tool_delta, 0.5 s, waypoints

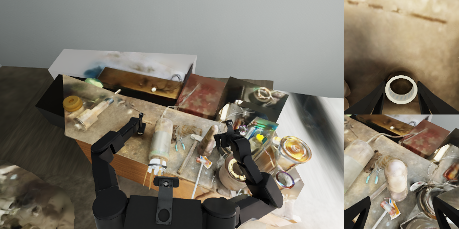R 285 816 513, -21 64 74, 96 0 28, 88. L -225 1128 741, 5 97 23, 98 -1 -19, 45. Camera 1152, 1 78 62, 100 -1 0

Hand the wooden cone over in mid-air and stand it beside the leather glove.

R500490563500500500492 L499499497500499501522
